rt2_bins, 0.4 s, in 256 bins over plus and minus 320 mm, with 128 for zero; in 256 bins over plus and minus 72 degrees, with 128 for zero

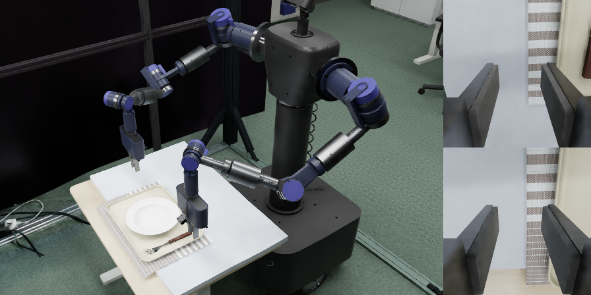R 617 -230 117, 0 0 -100, 2 100 0, 28. L 616 245 118, 0 0 -100, -1 -100 0, 28. Camera 1206 1301 1310, -46 -68 -56, -83 56 0

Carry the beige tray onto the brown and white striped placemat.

0 126 128 129 128 128 129 177 126 129 129 128 128 127 175
